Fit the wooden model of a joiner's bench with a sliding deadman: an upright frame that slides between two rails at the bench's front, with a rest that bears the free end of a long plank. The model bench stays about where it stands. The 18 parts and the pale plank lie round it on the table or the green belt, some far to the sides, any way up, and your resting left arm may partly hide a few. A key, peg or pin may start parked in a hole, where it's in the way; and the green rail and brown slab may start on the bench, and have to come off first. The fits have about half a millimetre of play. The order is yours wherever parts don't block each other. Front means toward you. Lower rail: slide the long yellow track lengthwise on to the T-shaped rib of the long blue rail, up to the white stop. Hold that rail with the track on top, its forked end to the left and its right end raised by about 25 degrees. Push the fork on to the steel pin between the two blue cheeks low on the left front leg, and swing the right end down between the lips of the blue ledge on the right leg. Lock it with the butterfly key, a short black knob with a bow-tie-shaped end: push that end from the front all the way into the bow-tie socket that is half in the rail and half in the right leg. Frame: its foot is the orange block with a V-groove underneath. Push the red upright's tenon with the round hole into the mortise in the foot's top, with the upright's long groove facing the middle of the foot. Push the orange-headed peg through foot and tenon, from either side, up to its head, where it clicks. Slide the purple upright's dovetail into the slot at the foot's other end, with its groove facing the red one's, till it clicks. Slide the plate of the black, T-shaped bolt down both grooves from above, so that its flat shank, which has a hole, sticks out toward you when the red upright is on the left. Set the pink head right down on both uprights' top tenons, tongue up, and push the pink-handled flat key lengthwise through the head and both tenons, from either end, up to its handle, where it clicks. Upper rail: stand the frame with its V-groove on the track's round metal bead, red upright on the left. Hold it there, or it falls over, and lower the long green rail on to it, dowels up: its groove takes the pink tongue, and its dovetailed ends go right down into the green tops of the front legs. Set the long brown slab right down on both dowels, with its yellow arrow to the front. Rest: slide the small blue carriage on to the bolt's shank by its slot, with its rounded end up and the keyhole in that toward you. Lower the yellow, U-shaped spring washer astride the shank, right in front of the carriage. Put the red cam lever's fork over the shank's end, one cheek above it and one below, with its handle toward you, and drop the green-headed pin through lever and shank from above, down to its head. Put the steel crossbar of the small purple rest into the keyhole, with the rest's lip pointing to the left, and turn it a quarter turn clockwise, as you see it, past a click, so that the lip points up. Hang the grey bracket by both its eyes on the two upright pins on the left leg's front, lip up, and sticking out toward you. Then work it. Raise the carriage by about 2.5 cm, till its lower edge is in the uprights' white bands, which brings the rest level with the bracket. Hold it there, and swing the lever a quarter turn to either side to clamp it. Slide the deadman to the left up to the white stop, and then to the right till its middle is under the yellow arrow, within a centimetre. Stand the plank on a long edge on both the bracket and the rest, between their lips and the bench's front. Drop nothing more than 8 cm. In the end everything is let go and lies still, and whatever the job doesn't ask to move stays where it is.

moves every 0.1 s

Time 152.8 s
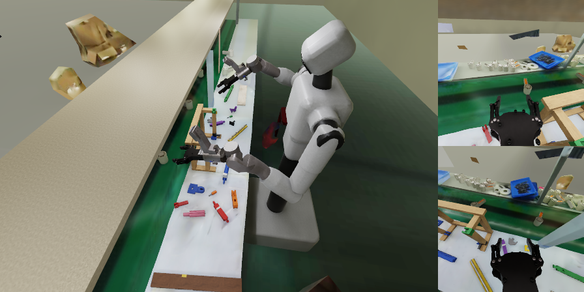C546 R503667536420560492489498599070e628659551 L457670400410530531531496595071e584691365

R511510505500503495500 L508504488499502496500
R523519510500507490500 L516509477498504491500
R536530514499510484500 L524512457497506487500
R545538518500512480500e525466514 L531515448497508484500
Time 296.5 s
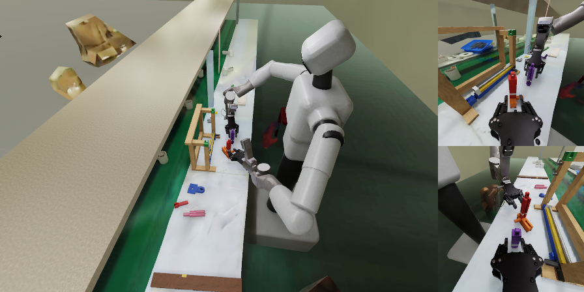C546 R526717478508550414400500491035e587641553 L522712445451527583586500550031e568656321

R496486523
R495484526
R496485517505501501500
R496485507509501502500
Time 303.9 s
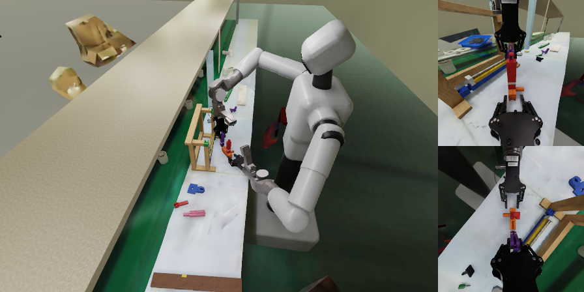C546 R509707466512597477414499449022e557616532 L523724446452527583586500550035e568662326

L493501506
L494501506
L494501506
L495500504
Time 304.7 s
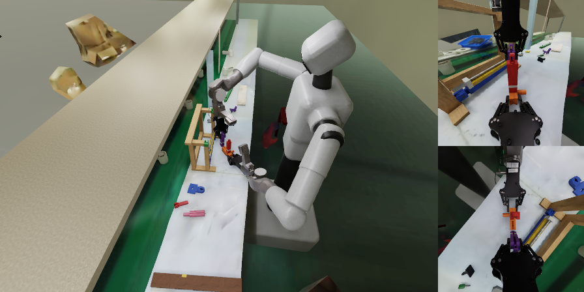C546 R509707466512597477414499449022e557616532 L521725449451526583586501551023e567664328

L498499500501500500477
L499499499500500500480
L498499499500500500480
L498499499500500500480
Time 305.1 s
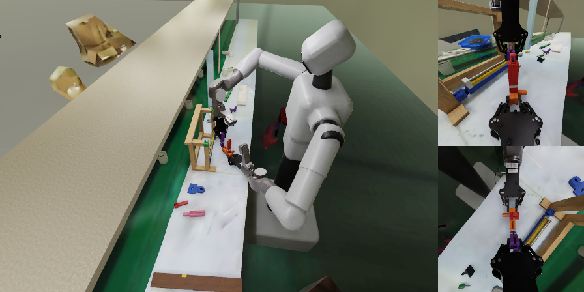C546 R509707466512597477414499449022e557616532 L521725449451526583586500550022e567664328

L498499499
L498499499
L498500499
L498500499
L498499499
L498499499
L498500499
L498500499
L498499499
L498499499
L498500499
L498500499
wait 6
R501500499500498499490
R502500499
R501500499
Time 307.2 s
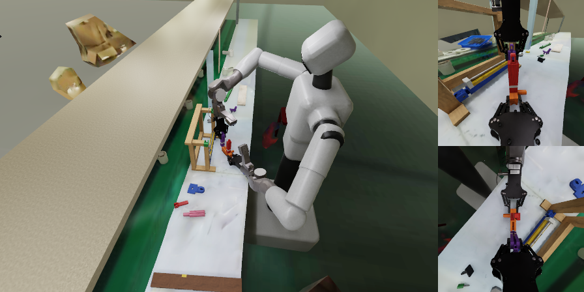C546 R509707465513597477415500448022e557616532 L520725448451526583586500551022e567664328

R501500499e498490496
R501500499e498488495
R500500500
hold
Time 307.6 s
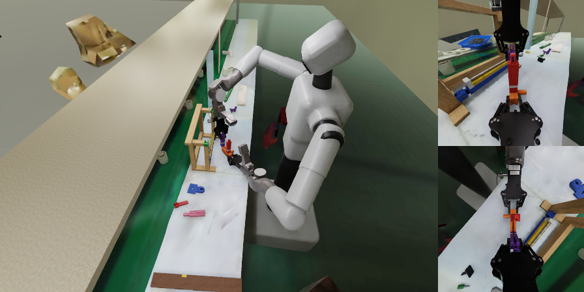C546 R510707465514596477415500448022e556613530 L520725448451526583586500551022e567664328

R502500498
R503500497
R504500495e498491495
R504500494e498490494
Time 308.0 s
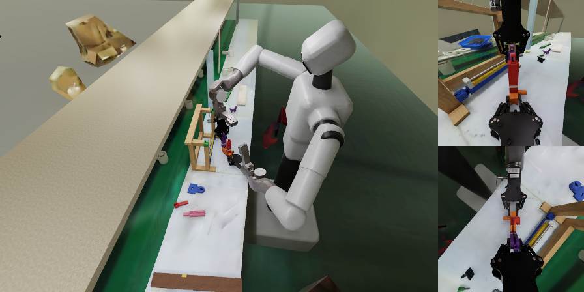C546 R511707463514596477414500448022e556611529 L520725448451526583586500550022e567664328

R503500496
R503500496
R503500495
R504500495
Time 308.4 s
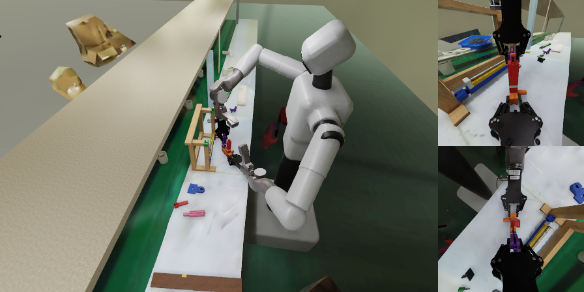C546 R512707461513597478415500448022e556610528 L520725448451526583586500551022e567664328

R505500493
R504500494e498493495
R504500494e498493494
R504500495
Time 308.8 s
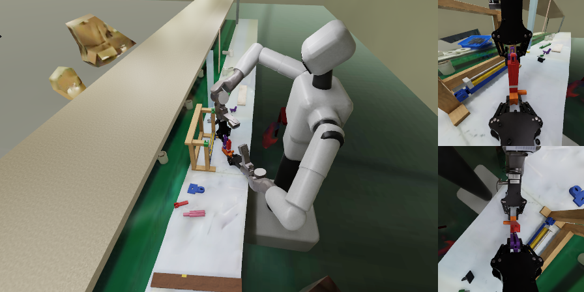C546 R513707459513596477415500448022e555608527 L520725448451526583586500551022e567664328

R504500495
R503500496
R503500496
R503500496
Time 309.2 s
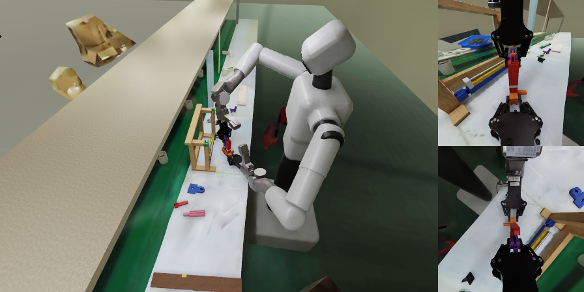C546 R514707458513597478415500448022e555608526 L520725448451526583586500551022e567664328

R503500496
R502500498
R502500498
R502500498
R502500498
R500500500
hold
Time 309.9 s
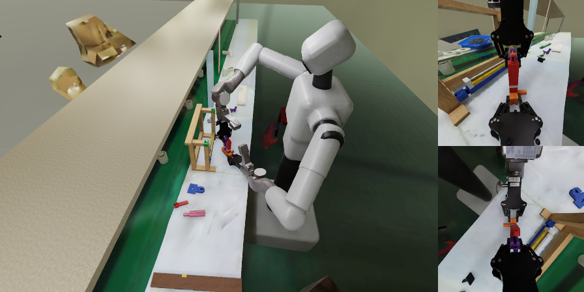C546 R514707457513597478414500448022e555608526 L520725448451526583586500551022e567664328

hold
hold
R500500500500500500514 L500500500500500500514
R500500500500500500511 L500500500500500500511
R500500500500500500509 L500500500500500500509
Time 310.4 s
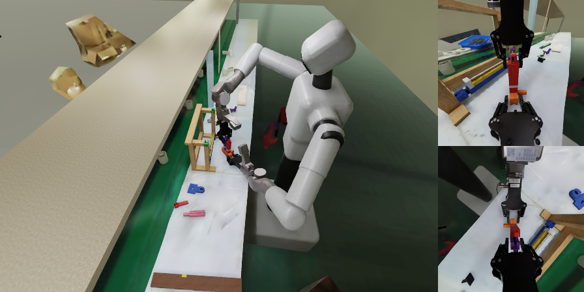C546 R515707457514596477415500448031e555608526 L520725448451526583586500551031e567663328

hold
hold
R499501502
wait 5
R498490503 L503498495
R497481505 L506497490
R495474504499501501500 L509497486
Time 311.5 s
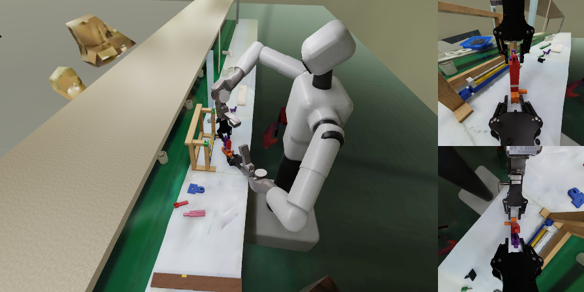C546 R514703459514597478415500448032e556606527 L521724446451526583586501551031e567662326

R496473503498501500500 L512497485
R500480497492503500487 L511498486
R503488492487505500487 L509499489
R508492488482507498491 L507500493
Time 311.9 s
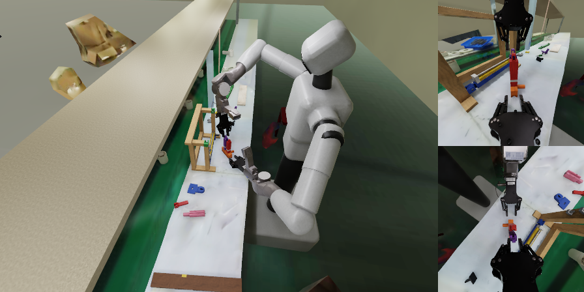C546 R514696457512593464412494453020e560606533 L524722441451526583586501551031e570659322

R510492484479508497500 L506500495
R511491483476510497500 L504500497
R512489482473511496500 L503501499
R513489482472511496500 L503501500
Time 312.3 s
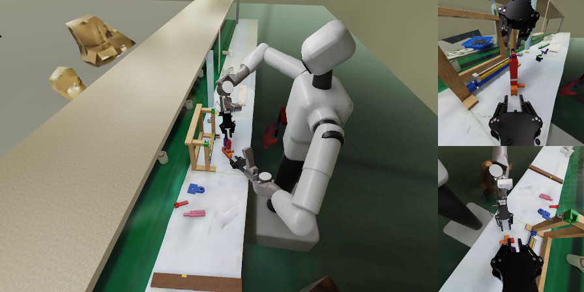C546 R518691449508573432406483470019e569615544 L524722440451526583586501551031e570658321

R513490482472511496500 L503501500
R514491485473512496500 L503501500
R513493488474514496500 L503501500
R513495492475515496500
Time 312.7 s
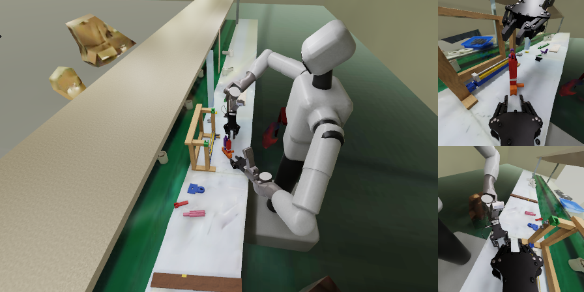C546 R522687443495541409402480496019e579625552 L525722440451526583586500551031e570658321

R514498496477516495500
R514501501478519494500e532527513
R514503505479520494500e532526510
R514507513482522494500
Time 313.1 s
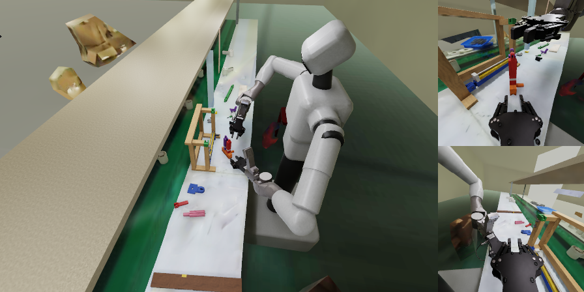C546 R525686443474515405404487525019e589634556 L525722440451526583586500551031e570658321

R513510519485524493500
R514515526489526491500
R513517531492526490500
R512518535493526490500
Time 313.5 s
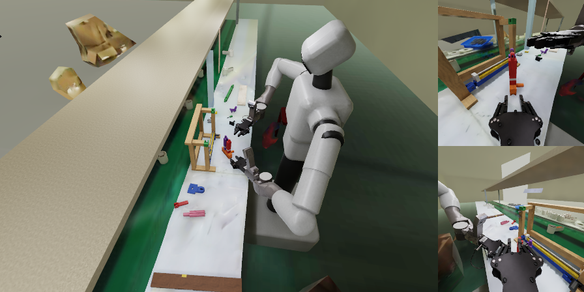C546 R528691456437504423423504564019e602639560 L525722440451526583586500551031e570658321

R511519538494527490500
R511521539495527489500
R511521539496526488500
R511522541498526488500
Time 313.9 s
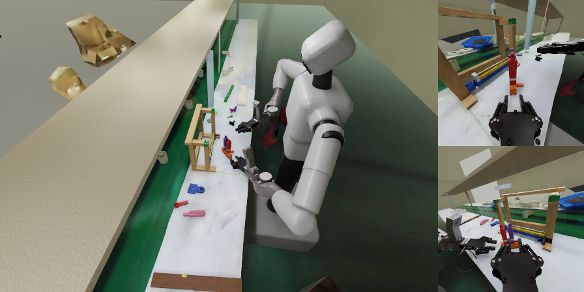C546 R531699473412512454456518588019e609640560 L525722440451526583586500551031e570658321

R510522542499526488500
R509522543499526488500
R509522544499526488500e509509498
R508522543499526488500e507511497
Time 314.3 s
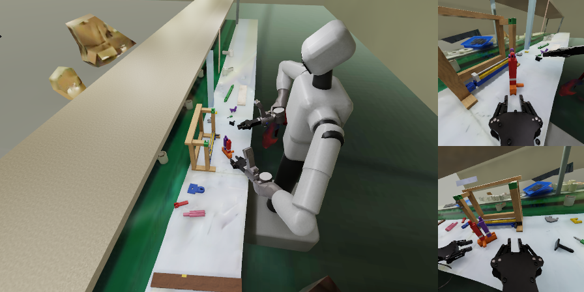C546 R534708493404527491497522598019e612643560 L525722440451526583586500551031e570658321

R508522542499527488500
R507521541499526488500
R506520540499526489500
R505516535500522491500
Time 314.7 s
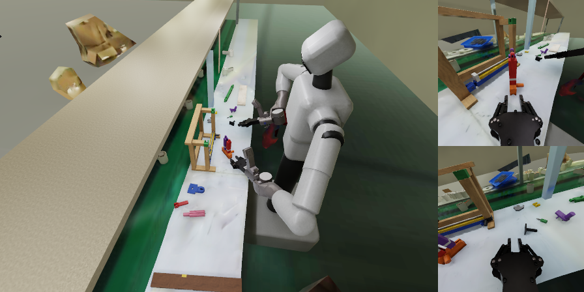C546 R537717510412542524534520592019e611647558 L525722440451526583586500551031e570658321

R503513527499517493500e528520492
R505512521499513494500
R507510514499509496500
R503505505500504498500
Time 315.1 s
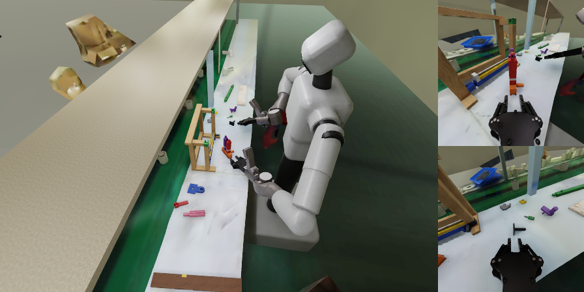C546 R538721519422549539552517584019e620653556 L525722440451526583586500551031e570658321

R502503501
hold
hold
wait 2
R492504503
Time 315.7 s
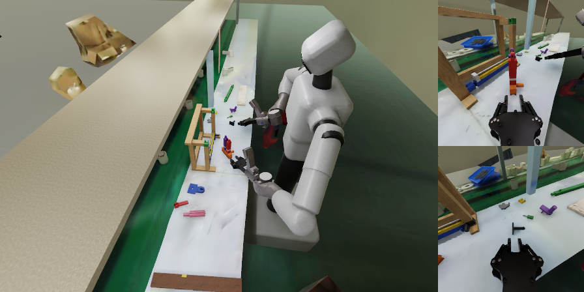C546 R538721519423549540553516583019e621653555 L525722440451526583586500551031e570658321

R487507506
R486506507
R491503504
R493503503e506505497
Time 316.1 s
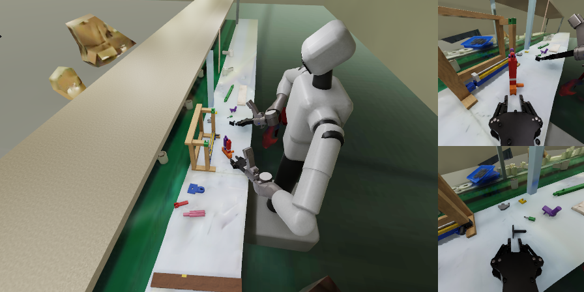C546 R534724521422549540553516583019e620655555 L525722440451526583586500551031e570658321

R492503503e507506496
R495505504
R495505503
R495504503
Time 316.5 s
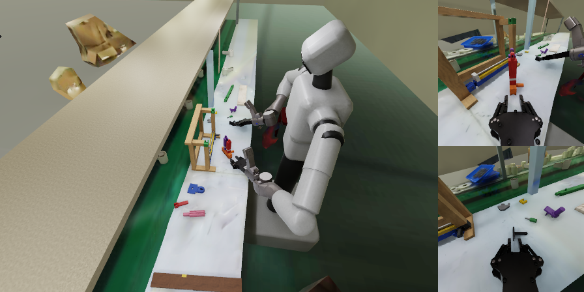C546 R532726523423549540553516583019e622656554 L525722440451526583586500551031e570658321

R494503503
R494502502e504505497
R496501501e505505497
hold
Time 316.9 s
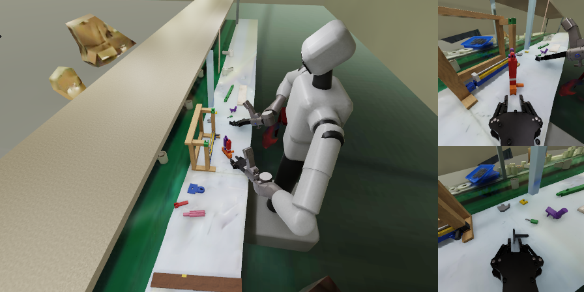C546 R530726524423549540553516583019e622657553 L525722440451526583586500551031e570658321

R500501500500500500481
R500500499500500500481
R500500499499500500492
hold
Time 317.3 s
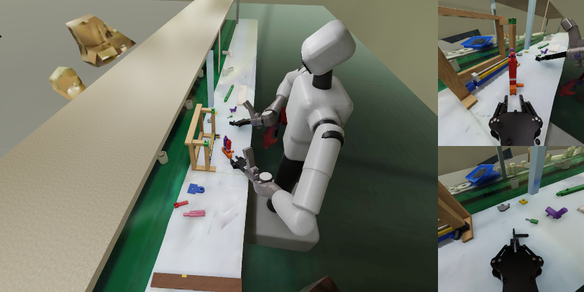C546 R530726524423549540553516583005e623657553 L525722440451526583586500551031e570658321

hold
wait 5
R500490500 L500486496500501502496
R500479500 L501472491500503504500
R498472499501500501496 L500453487499505506500
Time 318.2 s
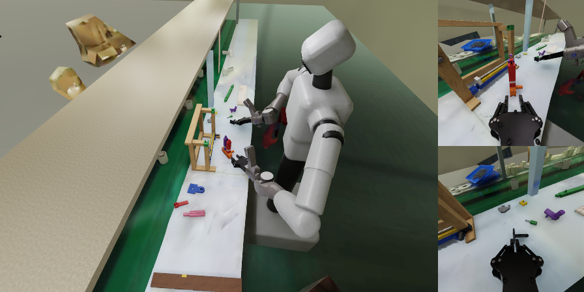C546 R530722523423550540554516583005e623655554 L526715438453525585588503548029e572652317

R497470498502499502496 L499441485498507507500
R495475490505495505496 L495433487498511505500
R494480484509492508496e509511493 L491434488497514503500
R495481474513490510496e512520488 L486431490496516503500
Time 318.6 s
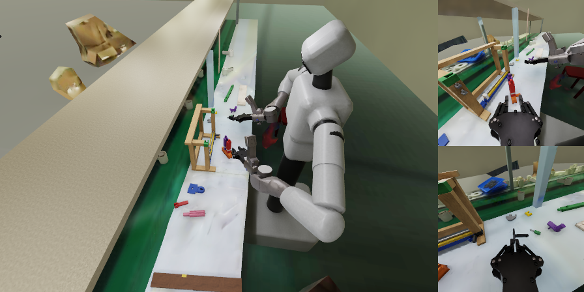C546 R528711518415538538545512589005e624655554 L526691433469528591595507530029e577635309

R496480469515488511496 L484431492495518502500
R495477464517486513496 L482430496495519500500
R493475463519485514496 L479430499495518500500
R493475462519485514496e511516487 L477433507493516497500
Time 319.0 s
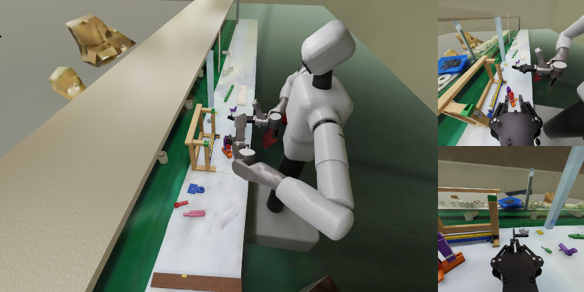C546 R525699503404510524524494597005e626661550 L522667431497537593600502503029e576628308

R492472461519484515496e512514488 L476434516492514495500
R494475464519485514496 L478444523493510494500
R492474464520485514496 L480457525494505494500
R491472463520485515496 L487472519496503495500
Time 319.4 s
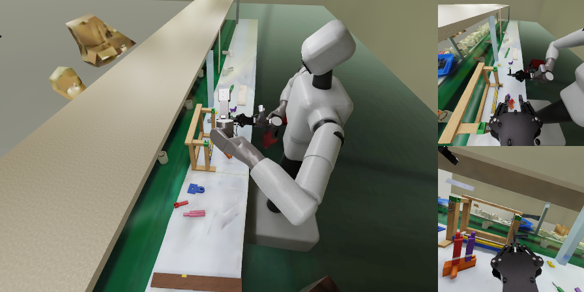C546 R522687487401486500505468595005e627664548 L515649439513547588599491491029e559628317

R491470462520485516496e495504498 L492480513497502497500e477501517
R491470463520484516496e494502499 L495490506e489503509
R491470465519485515496 L498494504
R490469464520485516496
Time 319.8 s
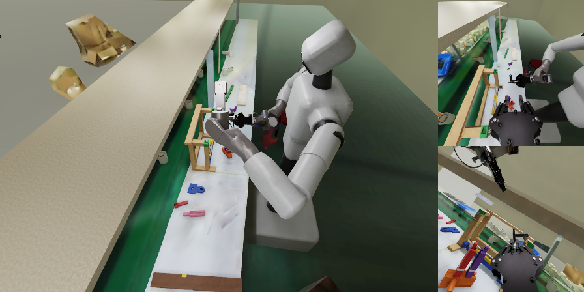C546 R519675470410469470493442581005e623665548 L513645441514548586599489490029e554628321

R490468464520485517496
R490469464520485517496
R490468464520484516496
R491472470517487514496
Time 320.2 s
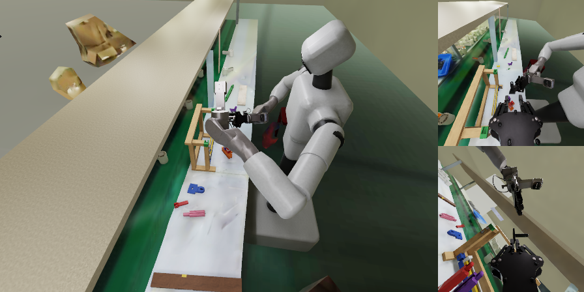C546 R516664454428464441491420560005e615663550 L513645441514548586599489490029e554629321

R492475477514490513496
R495483484509493509496
R496487490505496506496
R497494495503498503496
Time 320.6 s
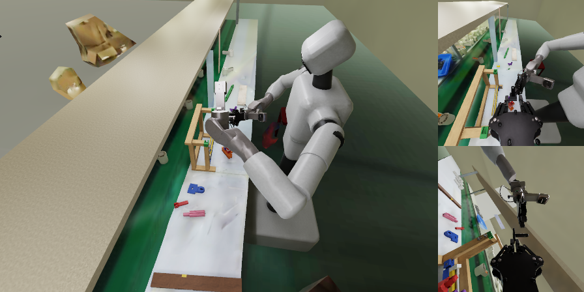C546 R515659448437465430495413549005e610662550 L513645442514548586599489490029e553629321

R498496499
R499498500
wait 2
L501504508501501500500
L502507514
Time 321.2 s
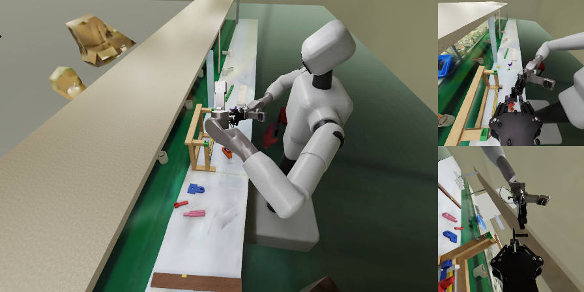C546 R515658448438464430495413548005e609662550 L513645443515548587599489489029e553629322

L503509515501502500500
L502506509
L501505507
L501505507
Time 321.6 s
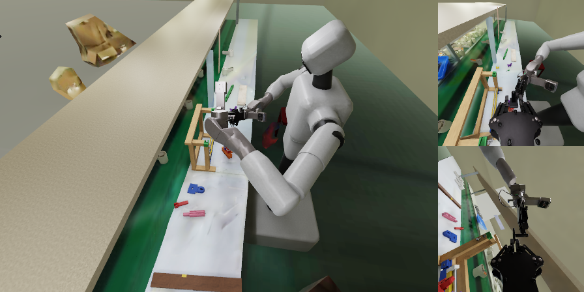C546 R515658448438464430495413548005e609662550 L513648447516547587599489488029e550630324

L502505508
L503505507
L503505507
L503505507
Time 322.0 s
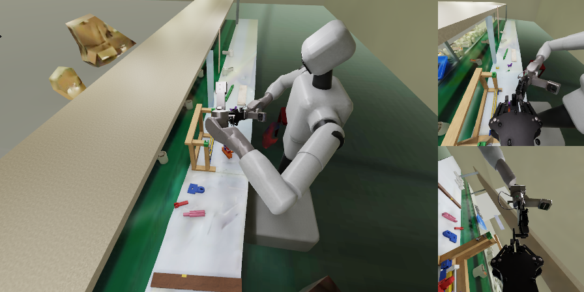C546 R515658448438464430496413548005e609662550 L514649450516547587599489488029e549631325

L503504506
L502503504
L501501502
L501501500500500499472
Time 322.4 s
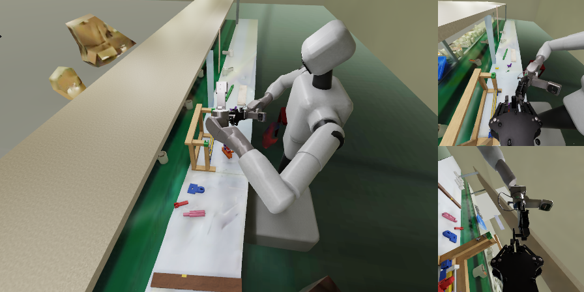C546 R515658448438464430496413548005e609662550 L515650451516547587599489488023e549632326

L500501500500500499472
L500501500500499500484
L500501500500499500488
L500501499500500500488
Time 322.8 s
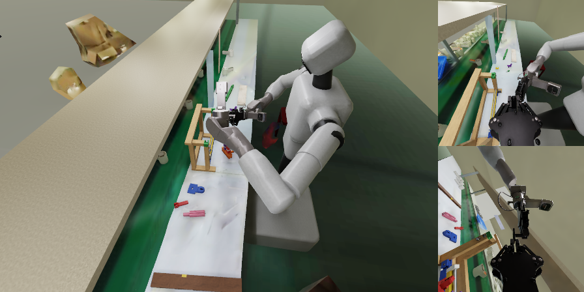C546 R514658448438465430496413548005e609662550 L514650452516547587599489488013e549632326

L500501499500500500488
hold
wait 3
R500500500499500500515
R500500500499500500515
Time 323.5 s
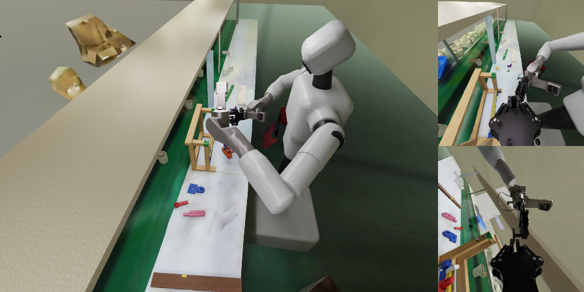C546 R515658448438464430496413549011e609662550 L514650451516547587599489488013e549632326

R500500500500500500512
hold
hold
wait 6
R505504506
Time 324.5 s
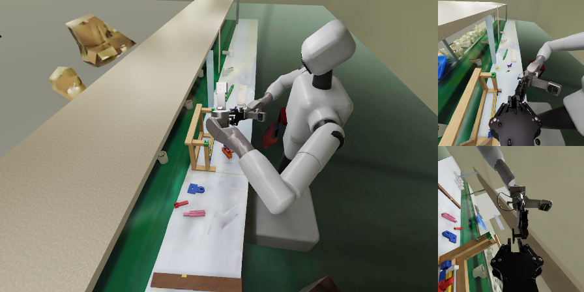C546 R515658449438464430496413549019e610662550 L514650451516547587599489488013e549632326

R510506511
R511507512
R507505506
R506504505
